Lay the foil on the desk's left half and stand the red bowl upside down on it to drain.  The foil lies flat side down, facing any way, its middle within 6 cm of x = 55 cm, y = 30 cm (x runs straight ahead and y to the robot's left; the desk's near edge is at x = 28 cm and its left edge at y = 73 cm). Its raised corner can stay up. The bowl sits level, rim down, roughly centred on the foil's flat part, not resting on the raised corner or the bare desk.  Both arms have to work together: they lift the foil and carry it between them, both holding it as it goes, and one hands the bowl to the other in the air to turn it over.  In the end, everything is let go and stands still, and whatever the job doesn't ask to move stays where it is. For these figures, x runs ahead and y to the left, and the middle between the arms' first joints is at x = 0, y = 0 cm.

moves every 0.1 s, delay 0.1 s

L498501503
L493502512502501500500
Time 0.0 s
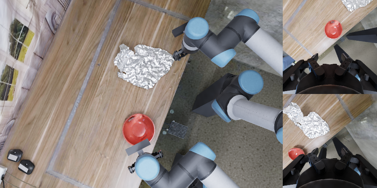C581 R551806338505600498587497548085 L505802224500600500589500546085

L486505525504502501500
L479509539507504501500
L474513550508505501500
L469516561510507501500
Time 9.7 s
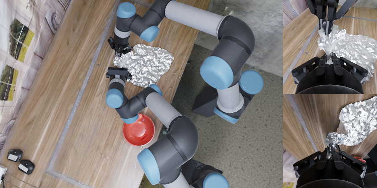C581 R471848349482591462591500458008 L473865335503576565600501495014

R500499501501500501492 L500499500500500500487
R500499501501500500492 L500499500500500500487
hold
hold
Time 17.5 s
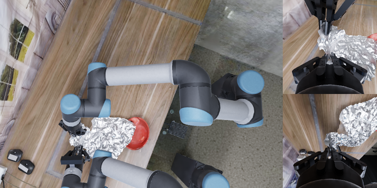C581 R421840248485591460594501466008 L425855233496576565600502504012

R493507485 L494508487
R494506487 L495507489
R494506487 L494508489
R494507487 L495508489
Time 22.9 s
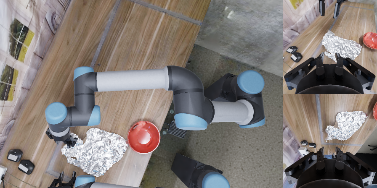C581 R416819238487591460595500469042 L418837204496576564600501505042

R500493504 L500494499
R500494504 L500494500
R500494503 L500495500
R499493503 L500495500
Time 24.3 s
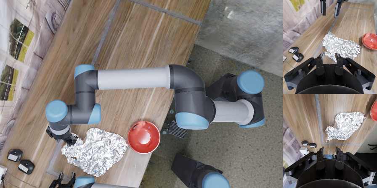C581 R417818240488591460594498467042 L418835204495576565600502506042

R538532523501509487500
R548537526501510485500
R558540528502512483500
R567543529502512482500
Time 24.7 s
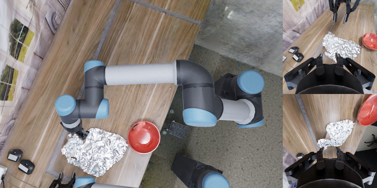C581 R432830248499593462588483456042 L418835204495576565600502506042

R574543528502513481500
R579541525502512481500
R580538522503512482500
R579535520503511483500
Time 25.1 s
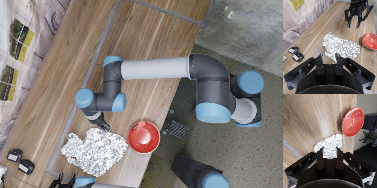C581 R459846258516592464574465443042 L418835204495576565600502506042

R574530516503510485500
R564524512502508488500
R549518508502506491500
R530511505501504494500
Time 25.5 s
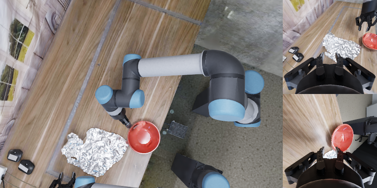C581 R484856264528589464560455434042 L418835204495576565600502506042

R514505503501502497500
R504501501
hold
hold
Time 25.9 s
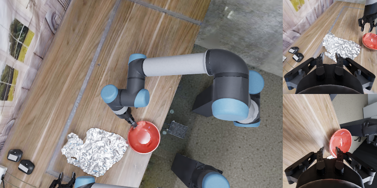C581 R490858265530588464556453432042 L418835204495576565600502506042

hold
L499499504499502500500
L498495514497506501500
L497490530492513502500
L499484547488520504500
L501476561485527506500
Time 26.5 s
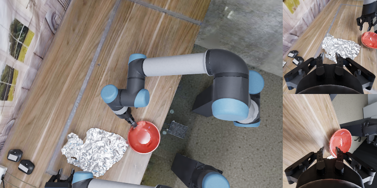C581 R490858265530588464556453432042 L417832211500580560600503495042

L507468571483533507500
L514460578481538508500
L523452581479542509500
L532445580479545509500
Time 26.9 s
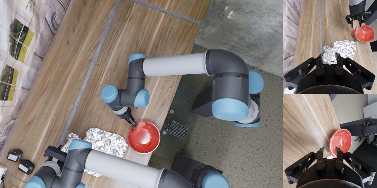C581 R490858265530588464556453432042 L420820236514591538589506454042

L540438576479548509500
L546434569480548509500
L549432561481548509500
L550433552482546508500
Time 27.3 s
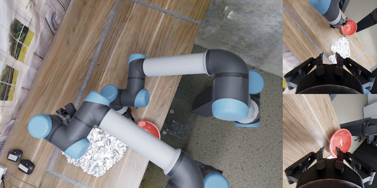C581 R490858265530588464556453432042 L435798263515599503547496412042

L548436543483542507500
L543442533485537506500
L536451525487531505500
L527463517490524504500
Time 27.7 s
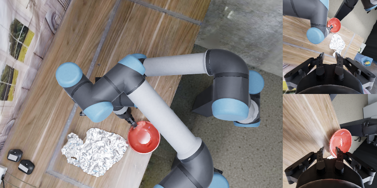C581 R490858265530588464556453432042 L452775278502597478499478403042

L517477511494515502500
L508490505498507501500
L502498502
L500501501
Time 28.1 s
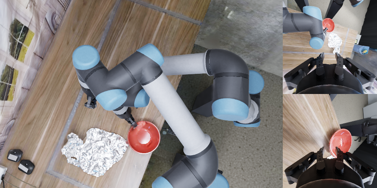C581 R490858265530588464556453432042 L457767281495596472483471406042

L500501502
L500502501
L500502501
L499502501
hold
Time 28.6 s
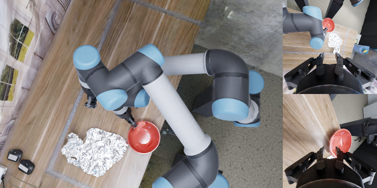C581 R490858265530588464556453432042 L458767281495596472483471406042

hold
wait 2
R503511496
R509530488
R512538485
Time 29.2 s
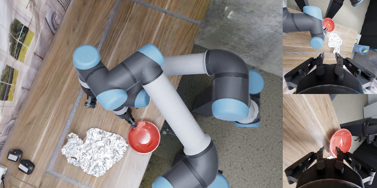C581 R490860264530588464556453432042 L457767282495596472483471406042

R508526490
R503509497
R500502500
R501502500
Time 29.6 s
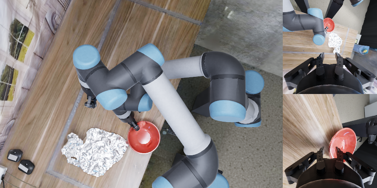C581 R493867261530589464556453432042 L457767282495596471483471406042

R500502500
R500502500
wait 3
R500501500500500500460
R500500500500500500460
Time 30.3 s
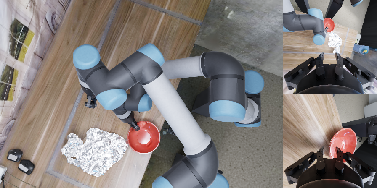C581 R493868261530588464556453432041 L457767282495596471483471406042

R500500500500500500460
R500500500500500500474
R500500500500500500488
R500499500500500500494
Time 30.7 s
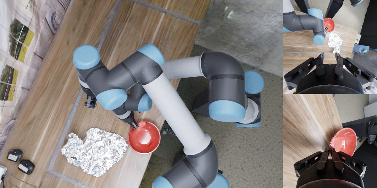C581 R493868261530588464556453432006 L457767282495596471483471406042

R499493501498501500494
R498486503497503500494
R493472510493507499494
R488462516490511498494
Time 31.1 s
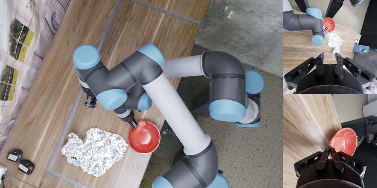C581 R493865261530587461554451432006 L457767282495596471483471406042

R482455524486514497494
R480455528486515497494
R478456532485516497494
R478456532486516497494
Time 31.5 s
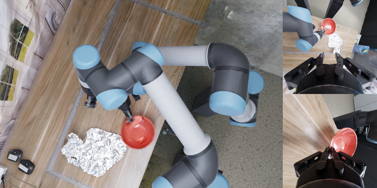C581 R487851269526578443540438433006 L457767282495596471483471406042

R478456532485516497494
R478455532486515497494
R478455532485515497494
R478455532486516497494
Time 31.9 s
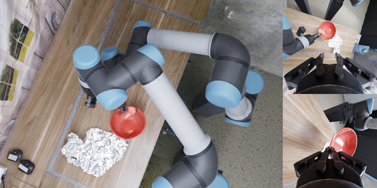C581 R479836280516564425524424440006 L457767282495596471483471406042

R478456532485516497494
R478457532486516497494
R478457532485515497494
R478458532485516496494
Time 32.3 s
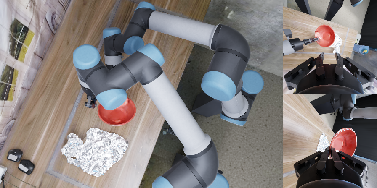C581 R471820292502549413509413452006 L457767282495596471483471406042

R479460531486515496494
R480461530487515497494
R485471524490511498494
R489479518492508498494
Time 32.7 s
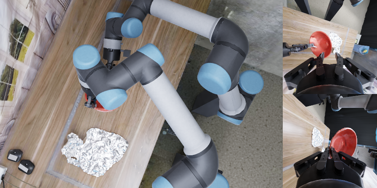C581 R464806302487533406497406467006 L457767282495596471483471406042

R495491509497503499494
R498496504
hold
hold
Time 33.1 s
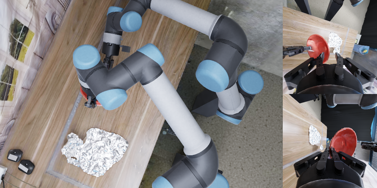C581 R462802305484529406495404472006 L457767282495596471483471406042

hold
R500497501
R500495502
R501489502
R501484503
R501481504
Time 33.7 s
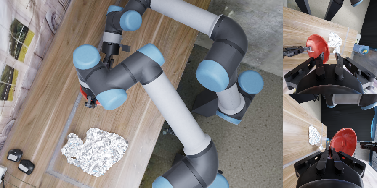C581 R462800305484529406495404472006 L457767282495596471483471406042

R501480504
R501484503
R501487502
R501493502
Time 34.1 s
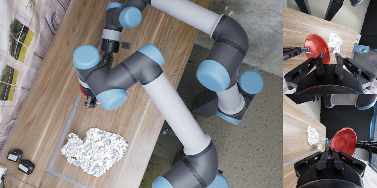C581 R462795306484529406494404472006 L457767282495596471483471406042

R501495501
R501497501
R501496501
R501497501
